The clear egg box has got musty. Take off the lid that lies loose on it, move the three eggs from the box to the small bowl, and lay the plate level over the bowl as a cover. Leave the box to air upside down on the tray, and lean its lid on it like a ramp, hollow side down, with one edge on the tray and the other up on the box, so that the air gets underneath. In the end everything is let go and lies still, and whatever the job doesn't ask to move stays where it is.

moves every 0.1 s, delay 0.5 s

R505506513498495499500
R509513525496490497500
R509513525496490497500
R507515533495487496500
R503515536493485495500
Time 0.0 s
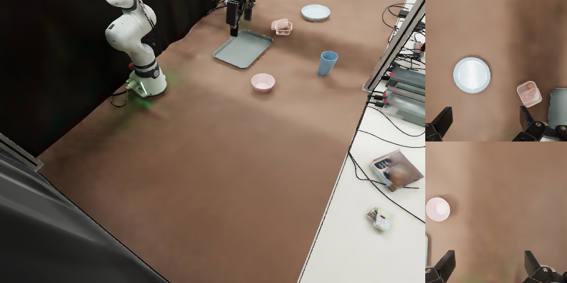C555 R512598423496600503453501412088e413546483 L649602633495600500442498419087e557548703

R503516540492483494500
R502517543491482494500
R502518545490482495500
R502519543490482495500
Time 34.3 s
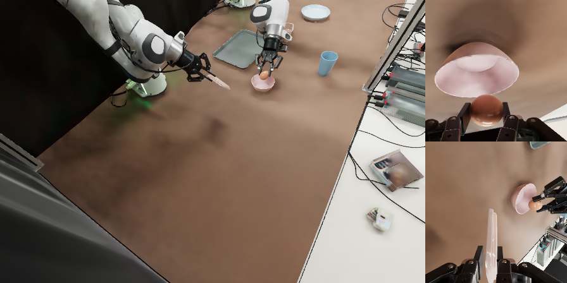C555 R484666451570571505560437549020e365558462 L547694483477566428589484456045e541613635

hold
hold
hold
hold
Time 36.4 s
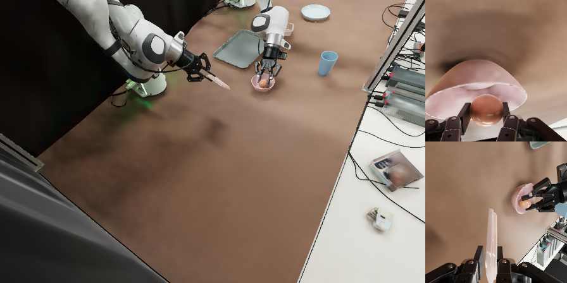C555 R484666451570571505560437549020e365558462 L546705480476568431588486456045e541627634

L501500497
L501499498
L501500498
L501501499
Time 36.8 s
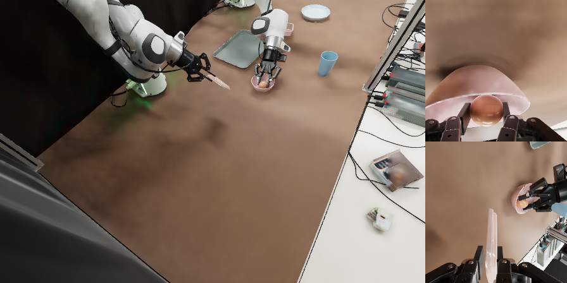C555 R484666451570571505560437549020e365558462 L546707480476568431588486456045e541631634

L501501499
hold
hold
hold
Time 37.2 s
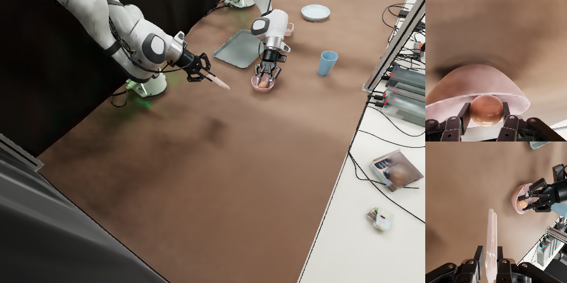C555 R484666451570571505560437549020e365558462 L546707479476567430588485456045e541633634

hold
hold
hold
L501500500500500500514
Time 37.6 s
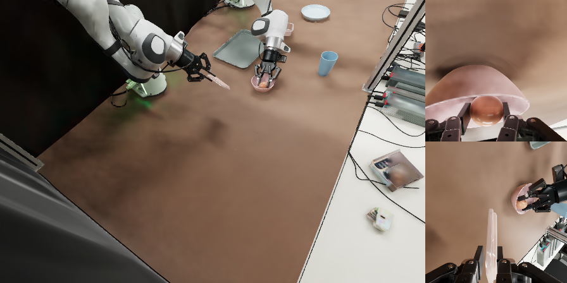C555 R484666451570571505560437549020e365558462 L546707479476567430588485456045e541634634

L501500500500500500508
L501500500500500500508
hold
hold
hold
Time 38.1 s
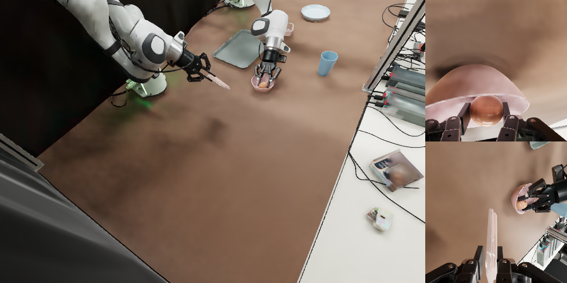C555 R484666451570571505560437549020e365558462 L546707479476567430588485456045e541634634

hold
hold
hold
hold
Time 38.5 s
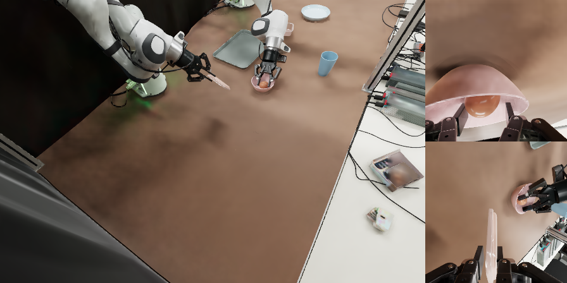C555 R484666451570571505560437549020e365558462 L546707479476567430588485456053e542633634

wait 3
L501486506
L503472511
L507451521
L508435531502500501500
L509442545504500502500
L509456557507499503500
L509474566509499504500
L504488560508500503500
L504495561508500503500
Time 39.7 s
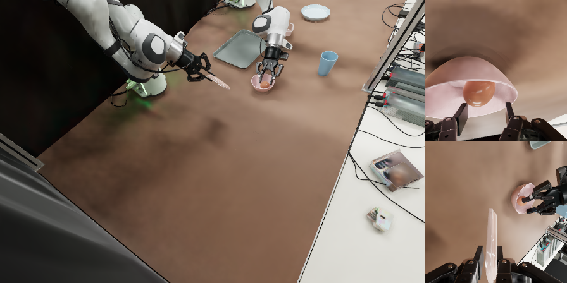C555 R484666451570571505560437549020e365558462 L550699479477566429589484457053e543624635

L504498562508499504500
L506498565509499505500
L503496557507500505500
L504494558507500506500
